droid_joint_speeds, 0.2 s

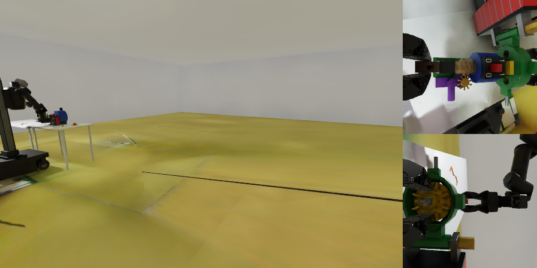R joints -21 -41 81 -69 -37 -53 22, 312 -11 125, 32 95 -2, 95 -32 2, 36. L joints -42 59 -61 -98 5 7 -69, 381 192 122, -16 -48 -86, -94 33 -1, 18. Camera -1644 -3842 562, 90 38 -21, 39 -92 0

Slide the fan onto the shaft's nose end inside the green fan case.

[0.08, -0.23, 0.00, 0.01, -0.12, -0.24, 0.19, 0.60, 0.00, 0.00, 0.00, 0.00, 0.00, 0.00, 0.00, 0.96]
